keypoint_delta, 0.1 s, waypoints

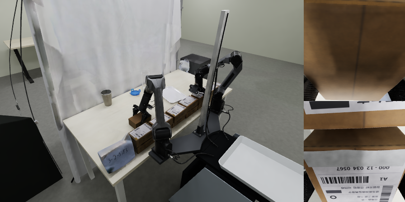R 381 715 1130, 21 96 18, -68 1 73, 98. L -99 770 902, -37 86 -34, 69 1 -72, 78. Camera 815, 0 56 83, 100 0 0

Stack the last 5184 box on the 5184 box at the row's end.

R498500502503500497497500503 L500459509493502509507502495
